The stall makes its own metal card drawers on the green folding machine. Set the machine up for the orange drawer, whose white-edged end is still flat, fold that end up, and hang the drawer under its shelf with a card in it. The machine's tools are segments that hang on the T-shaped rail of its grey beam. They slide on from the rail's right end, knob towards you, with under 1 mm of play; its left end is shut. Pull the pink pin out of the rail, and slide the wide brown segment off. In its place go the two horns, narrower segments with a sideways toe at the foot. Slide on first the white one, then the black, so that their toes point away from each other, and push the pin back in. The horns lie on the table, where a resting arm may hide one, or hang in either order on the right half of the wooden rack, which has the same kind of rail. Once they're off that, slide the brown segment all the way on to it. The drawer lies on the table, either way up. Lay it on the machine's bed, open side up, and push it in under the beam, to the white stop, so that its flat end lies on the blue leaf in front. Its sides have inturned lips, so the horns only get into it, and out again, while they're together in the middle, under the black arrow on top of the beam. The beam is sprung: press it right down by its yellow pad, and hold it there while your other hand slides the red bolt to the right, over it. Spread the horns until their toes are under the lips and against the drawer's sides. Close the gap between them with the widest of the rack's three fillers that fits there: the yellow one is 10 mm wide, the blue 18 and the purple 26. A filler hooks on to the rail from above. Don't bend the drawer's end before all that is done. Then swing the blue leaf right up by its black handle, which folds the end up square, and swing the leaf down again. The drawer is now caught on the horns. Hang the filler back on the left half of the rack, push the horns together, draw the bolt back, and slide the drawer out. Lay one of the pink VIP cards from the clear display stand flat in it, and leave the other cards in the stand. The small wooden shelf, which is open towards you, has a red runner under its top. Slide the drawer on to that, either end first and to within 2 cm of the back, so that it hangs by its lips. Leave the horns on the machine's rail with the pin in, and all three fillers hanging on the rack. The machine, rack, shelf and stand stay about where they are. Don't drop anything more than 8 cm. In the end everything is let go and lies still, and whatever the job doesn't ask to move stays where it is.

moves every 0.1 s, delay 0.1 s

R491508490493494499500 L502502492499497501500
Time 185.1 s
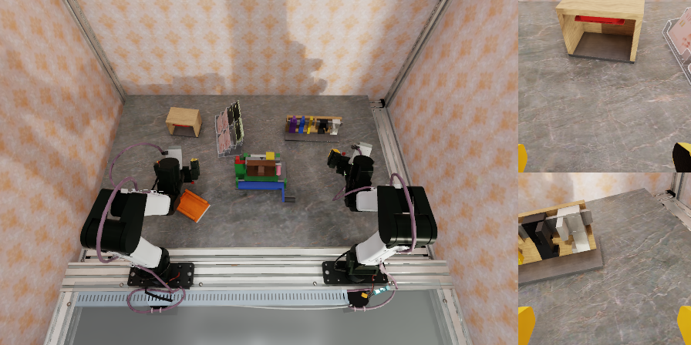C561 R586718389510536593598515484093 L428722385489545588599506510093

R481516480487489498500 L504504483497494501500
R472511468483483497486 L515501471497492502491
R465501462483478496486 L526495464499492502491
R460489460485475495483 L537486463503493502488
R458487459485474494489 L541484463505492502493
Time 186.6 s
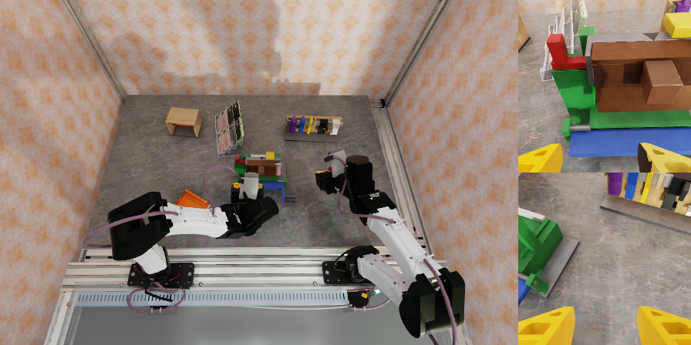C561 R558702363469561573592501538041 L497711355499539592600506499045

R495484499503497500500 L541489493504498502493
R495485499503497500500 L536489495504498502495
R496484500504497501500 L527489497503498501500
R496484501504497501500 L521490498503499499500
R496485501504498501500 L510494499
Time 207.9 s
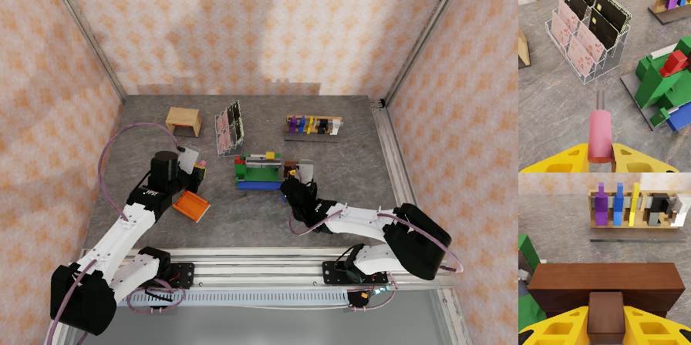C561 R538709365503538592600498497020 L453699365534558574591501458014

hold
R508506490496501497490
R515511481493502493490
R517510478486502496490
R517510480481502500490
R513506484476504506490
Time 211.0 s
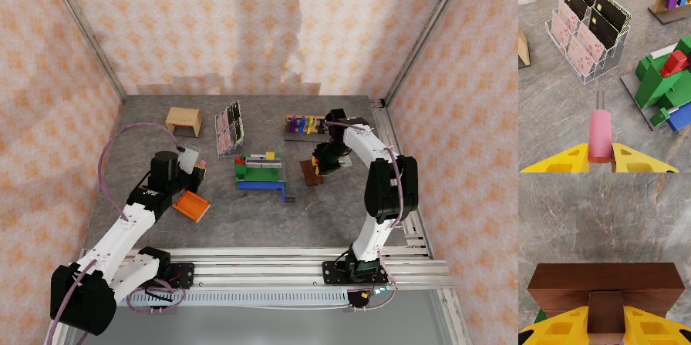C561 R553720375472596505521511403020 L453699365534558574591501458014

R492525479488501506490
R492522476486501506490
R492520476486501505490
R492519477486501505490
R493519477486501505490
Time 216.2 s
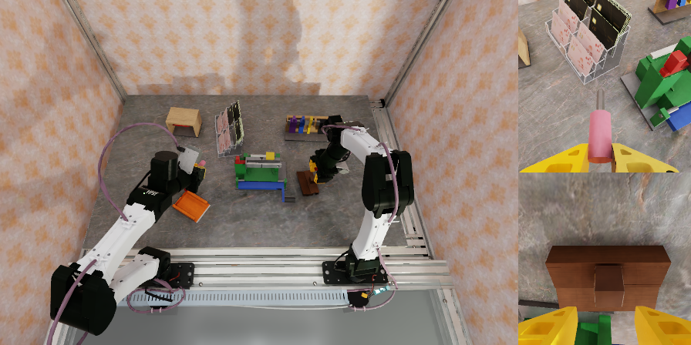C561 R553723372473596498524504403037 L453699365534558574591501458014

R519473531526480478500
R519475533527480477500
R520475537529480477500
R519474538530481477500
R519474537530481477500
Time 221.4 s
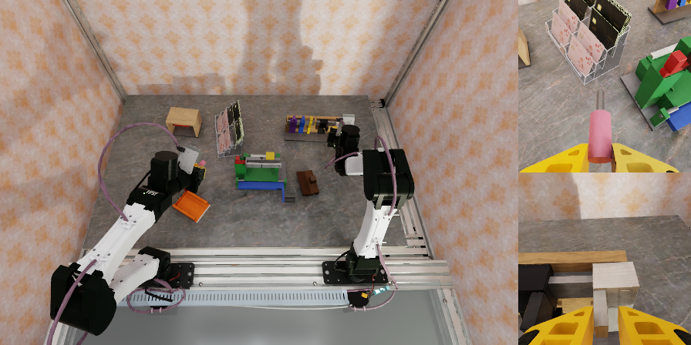C561 R582721421507536593600499494015 L453699365534558574591501458014

R501502504
R501502504
R501502504
R501502502
R500503500
R500503499
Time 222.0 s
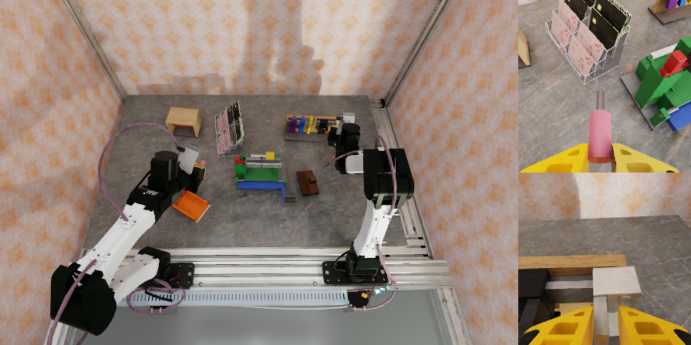C561 R582721422506538592600498494015 L453699365534558574591501458014

hold
hold
hold
R500499501501501500495
R500499501501501500495
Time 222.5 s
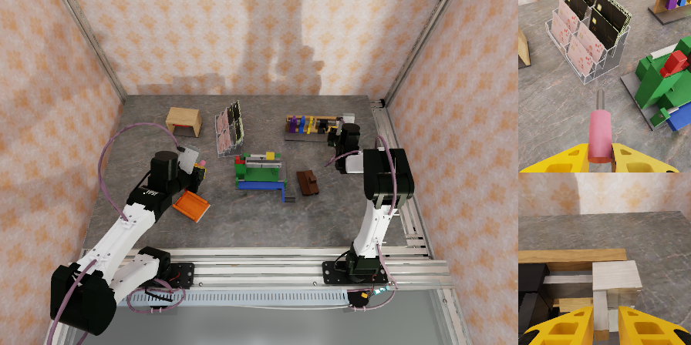C561 R582722422506539592600498494013 L453699365534558574591501458014

R500499501501501500495
R500498500501501500495
R500498500501501500495
R500498500501501500495
R500498500501501500495
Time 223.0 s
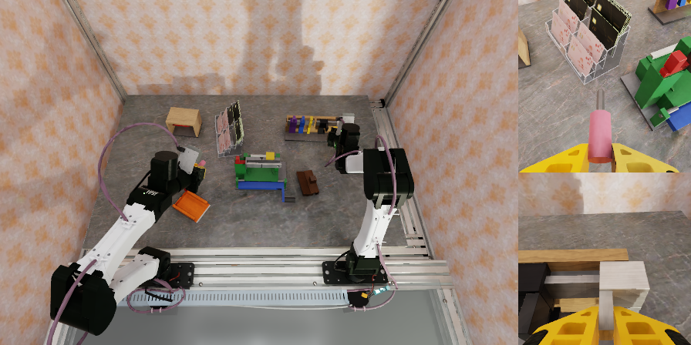C561 R582722422506539592600499494008 L453699365534558574591501458014

R500498500501501500509
hold
hold
R501499500
R502499500
R502499500
R502498500
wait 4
R504499500501500500500
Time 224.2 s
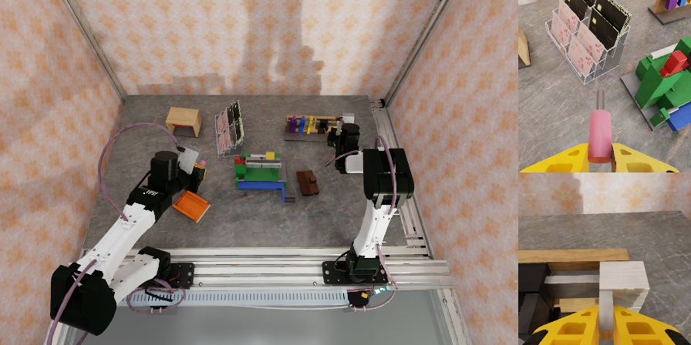C561 R582722422506539592600498494008 L453699365534558574591501458014

R507498500501499500500
R511498500
R515498500
R518498499
R517498499
R509499499501497500500
R502499500501495500500
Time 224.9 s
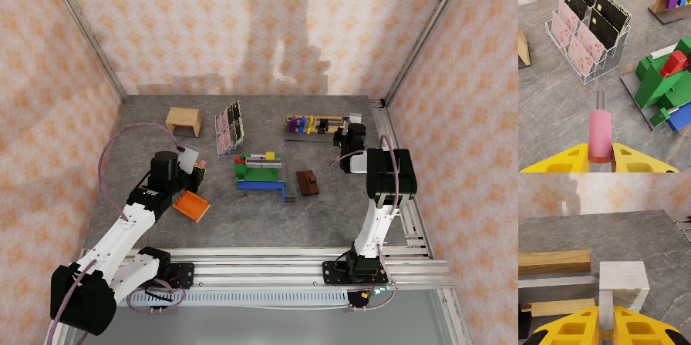C561 R590722421511539591599499489008 L453699365534558574591501458014

R501499500501495500500
R503499499501495500500
R501500499500494500500
R497500500500493501500
R493501500500493501500
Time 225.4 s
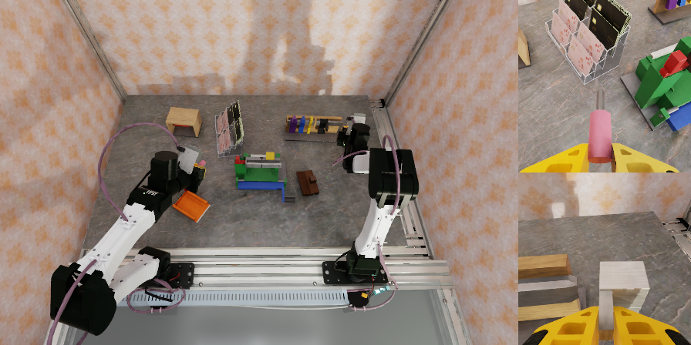C561 R593721421513538591599498487008 L453699365534558574591501458014

R491501500500493501500
R491500500500493501500
R492500500500493501500
R493500500500494500500
R495500500500496500500
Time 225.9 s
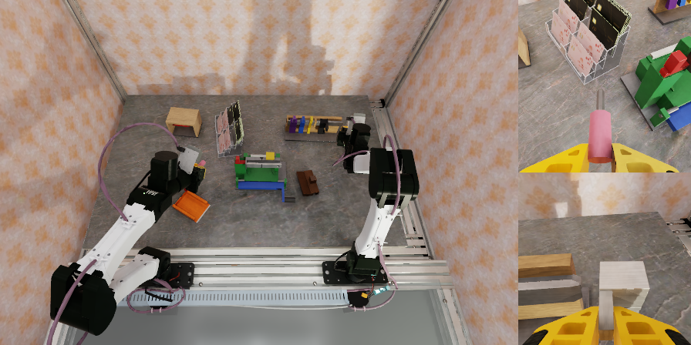C561 R591721422509538592600499491008 L453699365534558574591501458014

R497500499
hold
hold
hold
R501498501
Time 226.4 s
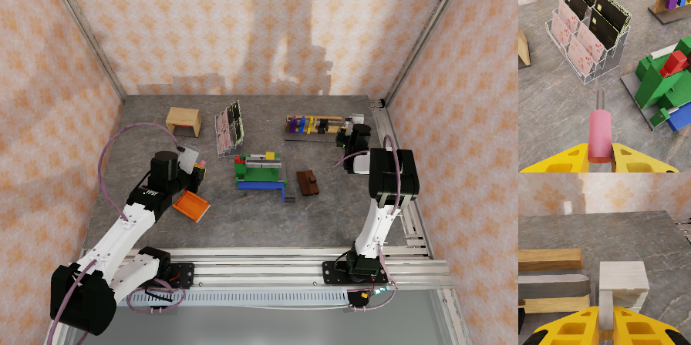C561 R591722421506539592600499493008 L453699365534558574591501458014

R501498501
hold
R503494492500500500490
R506490484
R501483469502502500493
R493469461505503500493
R484466449505503500493
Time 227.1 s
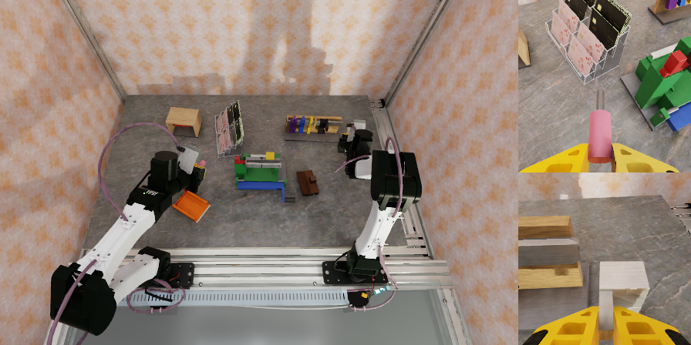C561 R592724411507543590600499492008 L453699365534558574591501458014

R480471441502503500493
R475479436499504501493
R475486434497505501493
R476494433494507500493
R477500432492508500493
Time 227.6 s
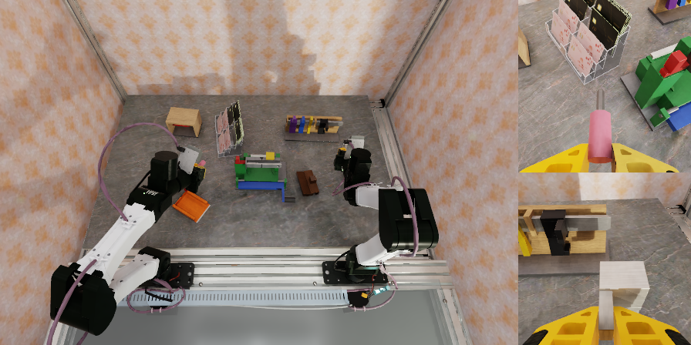C561 R579713384506539592600498494008 L453699365534558574591501458014

R475501436493509499493
R474500439494510498493
R470497448496509499493
R470494455498509500493
R468498466498508500493
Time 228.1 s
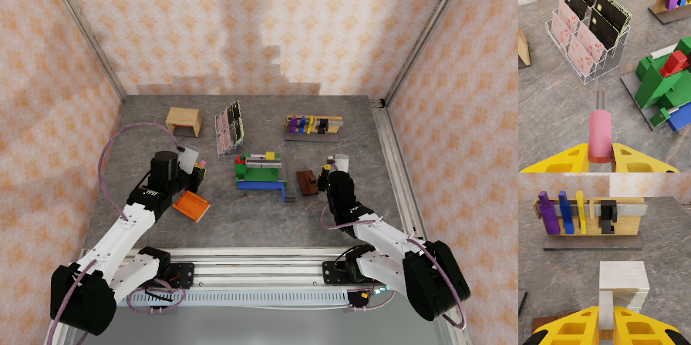C561 R560708366502537593600500498008 L453699365534558574591501458014

R465497475499506500493
R460490491502505503493
R455486503504504506493
R461490512503504505493
R466491516503504505493
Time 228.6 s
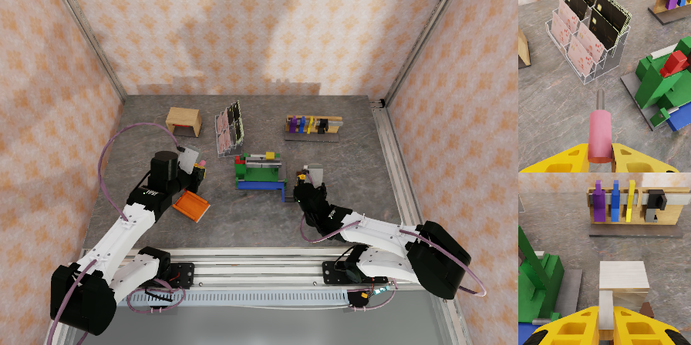C561 R540709362496539592600502503008 L453699365534558574591501458014

R477495514501503502493
R483499509499501498493
R491498504
R495497501
R497495500
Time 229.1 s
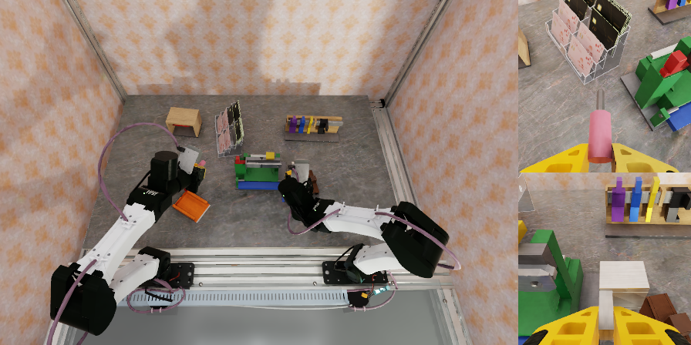C561 R534710366496541591600502503008 L453699365534558574591501458014

R497495500
R497495500
R497495500
R499497499
R502501499
R505504498499502498493
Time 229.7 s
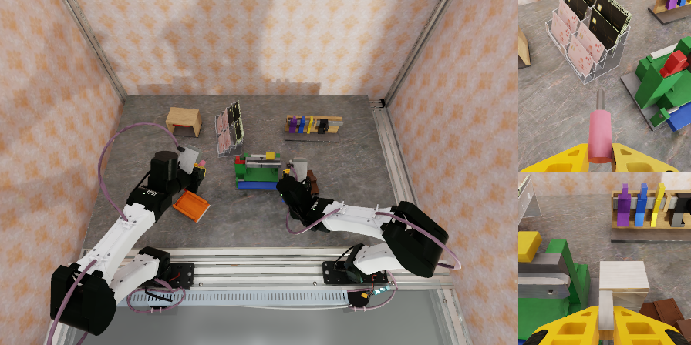C561 R532708366496540592600502504008 L453699365534558574591501458014

R505503499
R503502499
R502501499
hold
hold
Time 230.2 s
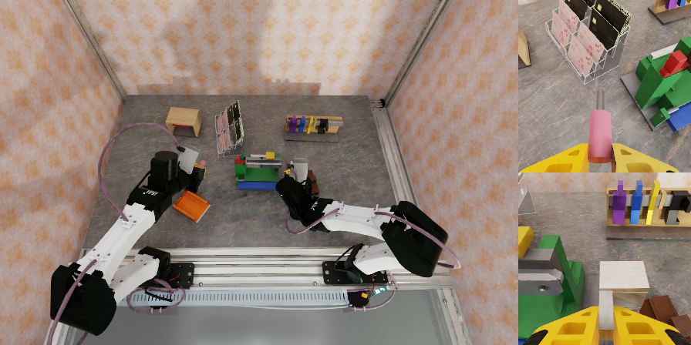C561 R533709366497540592600501502008 L453699365534558574591501458014

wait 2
R496500500
R493500500501501500493
R489500501
R488499502
R490498502
R491498502
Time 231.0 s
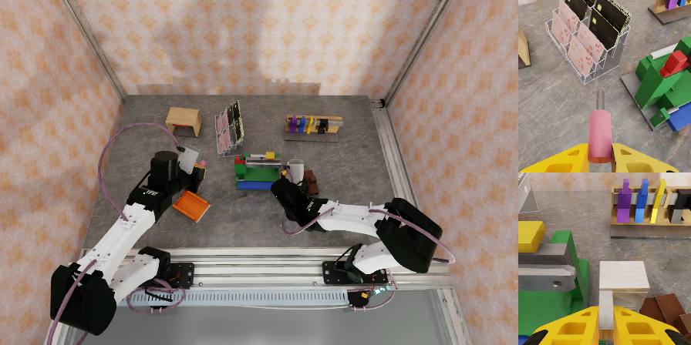C561 R529709365498540592600501502008 L453699365534558574591501458014

R491499502
R491500502501500500493
R494500501
R497499501
R498498502
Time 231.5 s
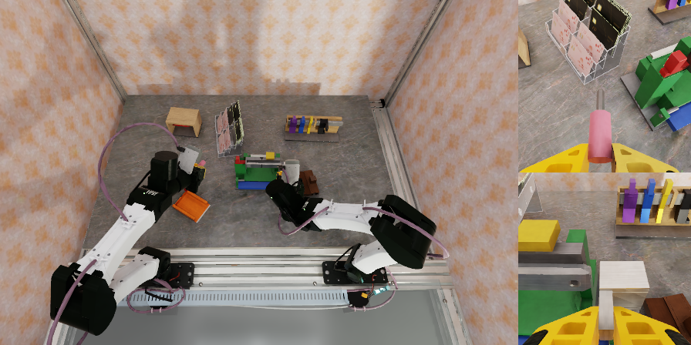C561 R527710365498540592600500502008 L453699365534558574591501458014

R498498502
R498498502
R498498502
R498498502
R498497502
R497496502
R498496502
R498497501
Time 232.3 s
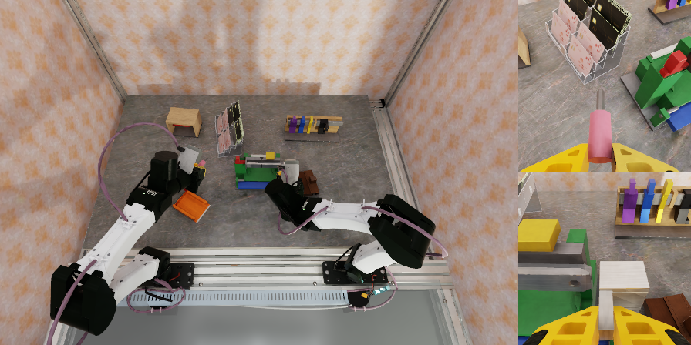C561 R527709366498539592600500502008 L453699365534558574591501458014

hold
hold
hold
hold
R497500500500499500509
R494500500
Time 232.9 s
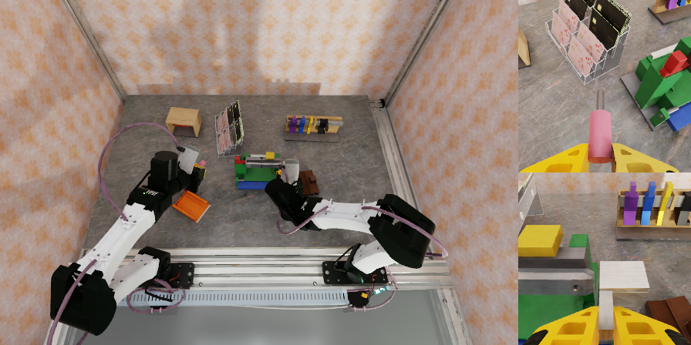C561 R526709366498539592600501502008 L453699365534558574591501458014

R492500500
R491500500500498500500
R495500500
hold
hold
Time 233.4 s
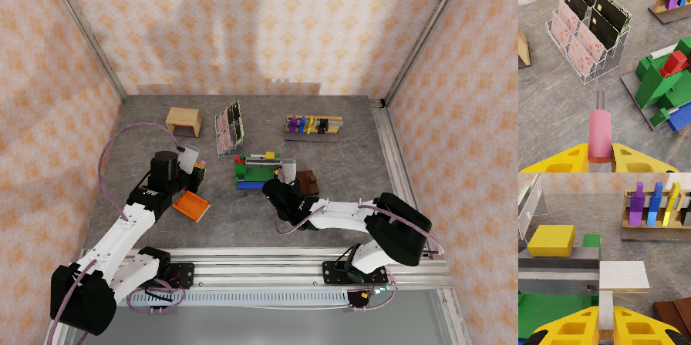C561 R524709366497539592600501503008 L453699365534558574591501458014

hold
R498503498498500499500
R496505497497501499500
R493505497497501498500
R492505497497501498500
R493505497498501498500
R494505497498501498500
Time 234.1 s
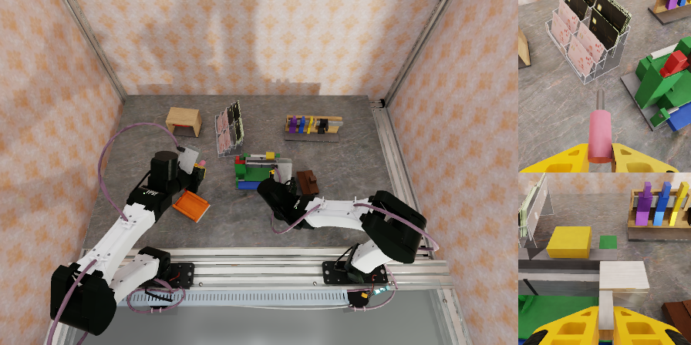C561 R520709366496539592600502504008 L453699365534558574591501458014

R497505497498501498500
R497504498
R496503498498500499500
R494502499499500500500
R493501499
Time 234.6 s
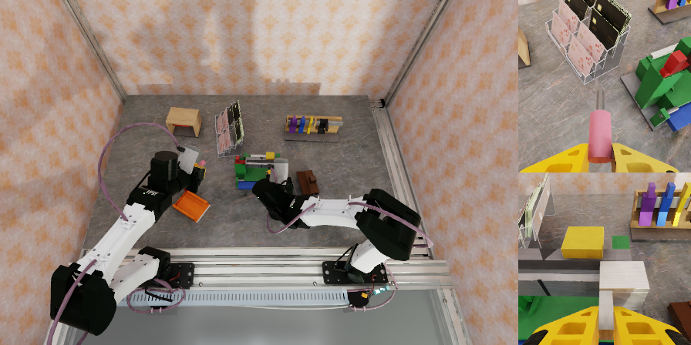C561 R518709366497538592600501503008 L453699365534558574591501458014

R494501499
R495501499
R497501499
R497501499
R497501499
R497501499
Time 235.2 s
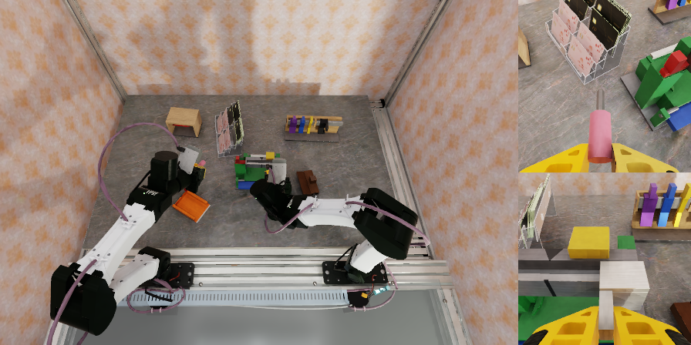C561 R517709366498538592600501502008 L453699365534558574591501458014

R498501499
R499501499
hold
hold
hold
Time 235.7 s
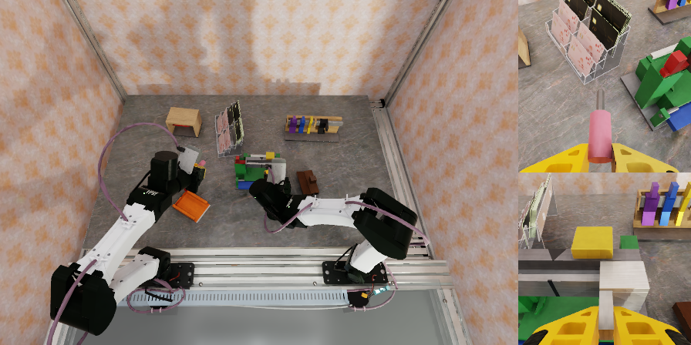C561 R516709366497539592600502502008 L453699365534558574591501458014

R498502499499499500514
R495502499499498500507
R488503499
R485505499499497499500
R487507499
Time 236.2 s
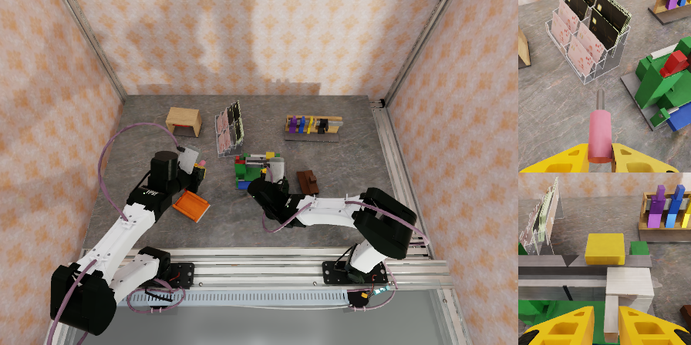C561 R512707366494538592600504505016 L453699365534558574591501458014

R490509499499498498500
R491508499
R490508499499498498500
R491507499
R495507499
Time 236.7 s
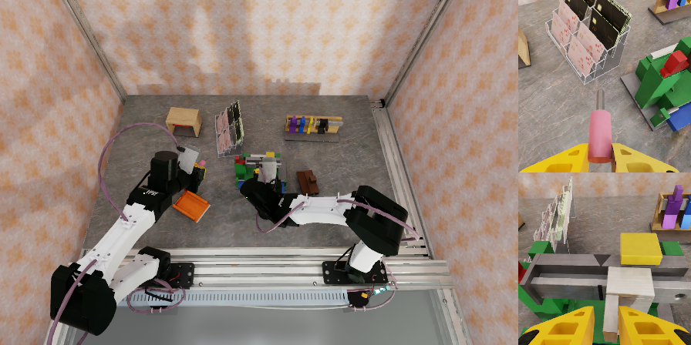C561 R508707366492538592600504507016 L453699365534558574591501458014

R496508499
R495508499499499498500
R494508499
R495508499
R498508499
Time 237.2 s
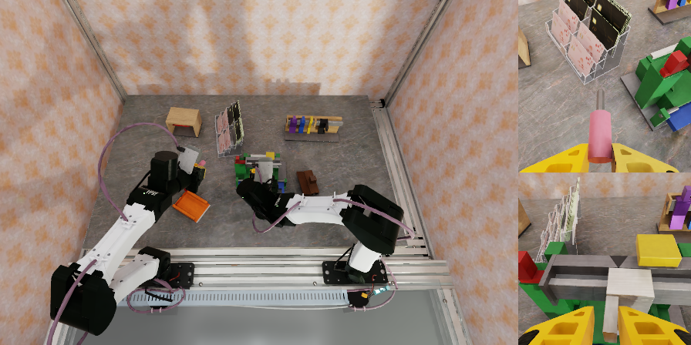C561 R504707366491538592600505508016 L453699365534558574591501458014

R501509499499499497500
R503509499499500497500
R503510499498500497500
R503510499498500497500
R503509499499500497500
R503507499
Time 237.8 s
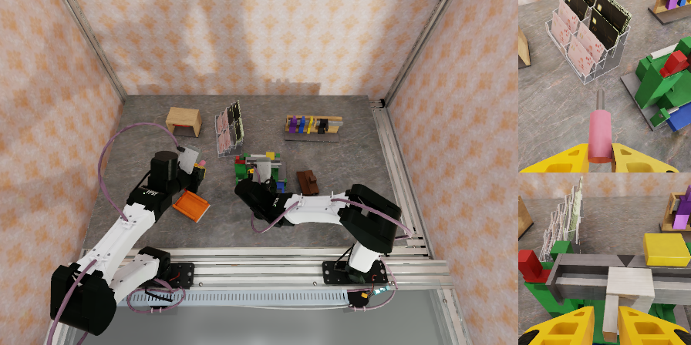C561 R504708366491538592600504508016 L453699365534558574591501458014

R503505499
R503504499
R503504499
R503504499
R503504499
R502503500
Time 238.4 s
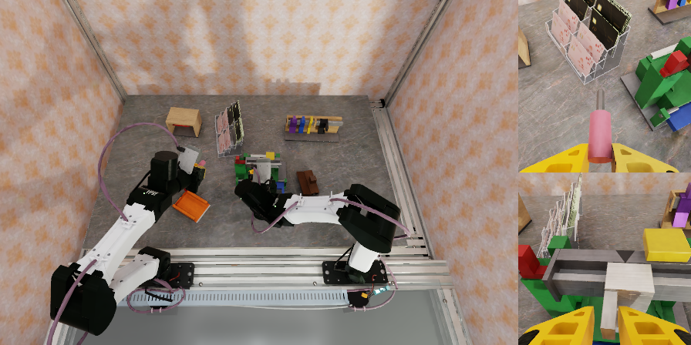C561 R504709366491539592600503508016 L453699365534558574591501458014

hold
hold
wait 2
R504498494500501500509
R508496487500502499509
R508494478500502499509
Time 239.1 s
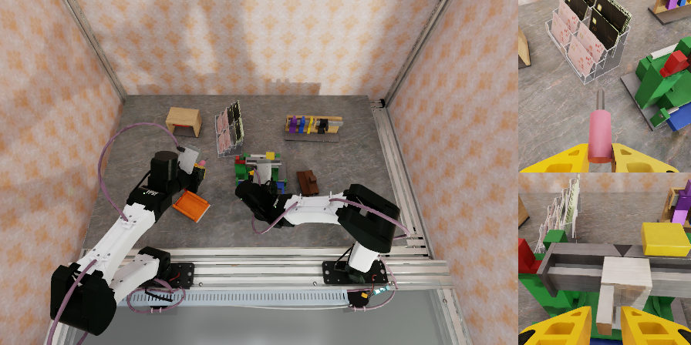C561 R505711365491540591600502509024 L453699365534558574591501458014

R509488473501503500505
R518481473502503501500
R528478476503504502500
R546479483503505502500
R557480488503505503500
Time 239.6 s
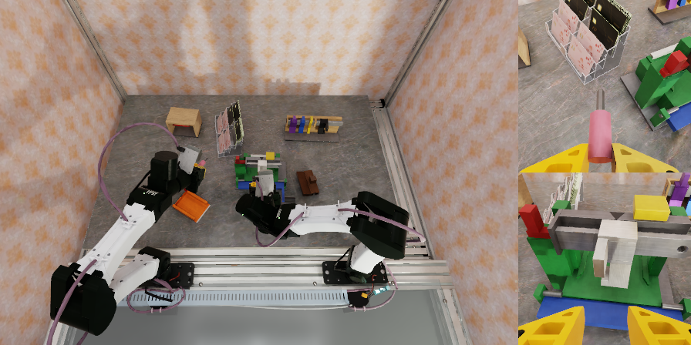C561 R510709355490541591599500511028 L453699365534558574591501458014

R556481500503502505500
R548479511504499508500
R546481529506497508500
R543481538508495507500
R542484548509495505500
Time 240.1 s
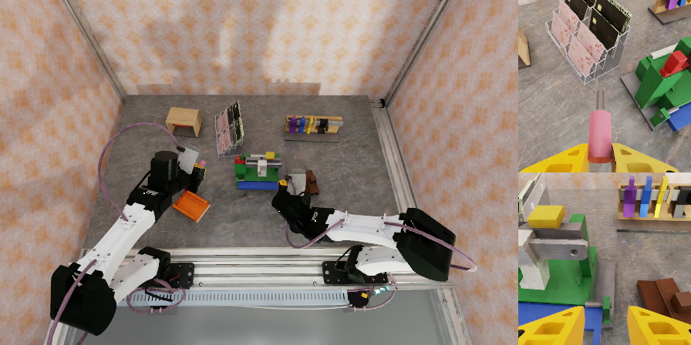C561 R535708359494539592600502505028 L453699365534558574591501458014

R538485553511494503500
R535485560511494502500
R532487564511495501500
R528491567509495500500
R525489572510496501500
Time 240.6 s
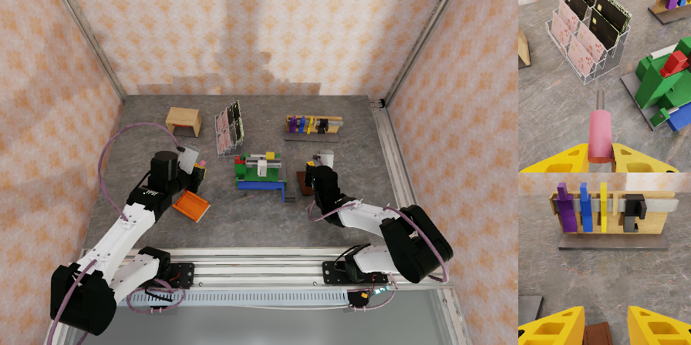C561 R559716380503541591600498498028 L453699365534558574591501458014

R518484575511497502500
R517484573511498501500
R512484563510498501500
R511484555509498501500
R509487541507500501500
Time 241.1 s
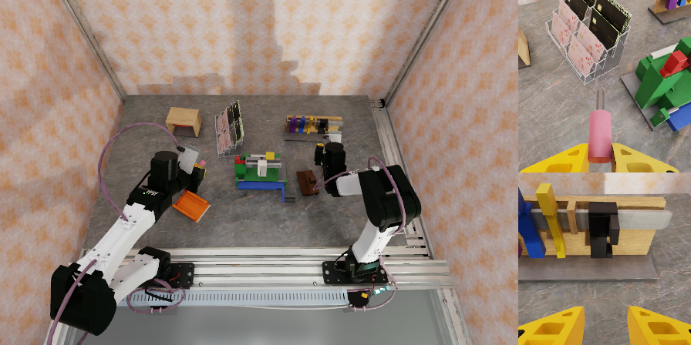C561 R569721404506541591600496495028 L453699365534558574591501458014

R509490531505501501500
R505489520504501502500
R502486515505500502500
R500485511505499502500
R500486510504499502500
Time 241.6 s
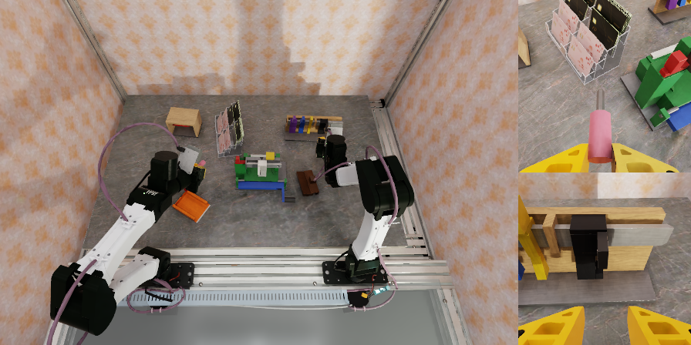C561 R571723409508541591600496493028 L453699365534558574591501458014

R500486510504499502500
R500486510504499502500
R500488508504500501500
R499493504
R499496502
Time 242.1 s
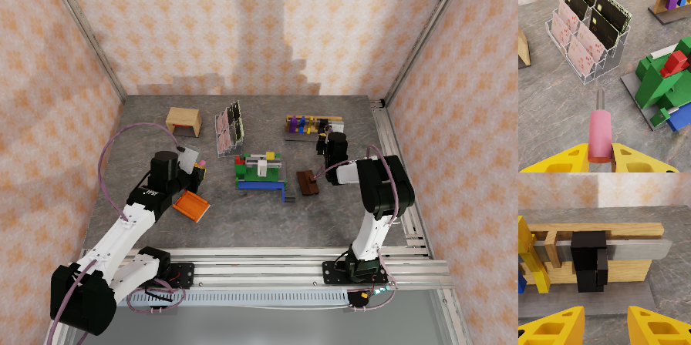C561 R571720412507539592600497493028 L453699365534558574591501458014

R499497502
R499497501
R499497501
R499498501
R500498501
R500498501
R500498501
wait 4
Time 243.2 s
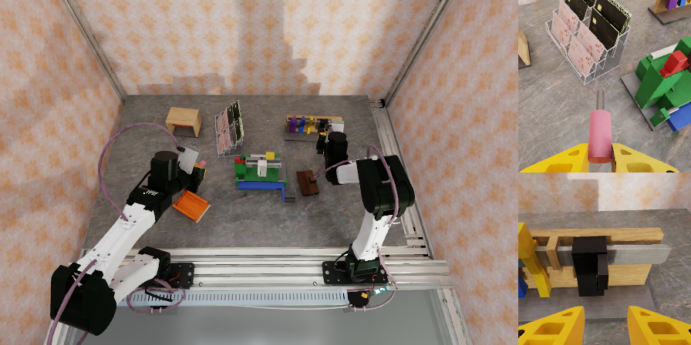C561 R571719412507537592600498493028 L453699365534558574591501458014

hold
R499504508499499501500
R499507516498499501500
R499508524498499501495
R501509525498499501495
R508509518497499500495
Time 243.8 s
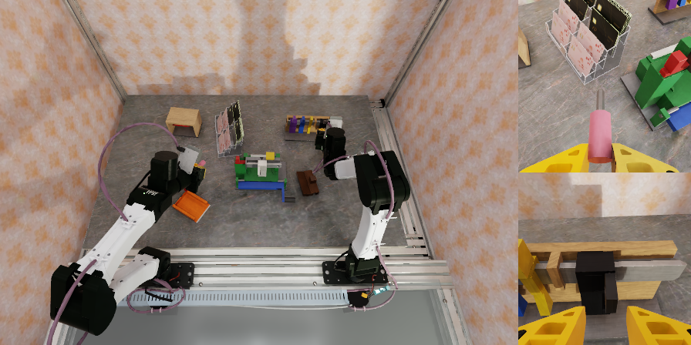C561 R570719420506535593600499494024 L453699365534558574591501458014

R514509510496498500495
R523508501496498500495
R526507497496498500500
R519508495496498499500
R518507494496498499500
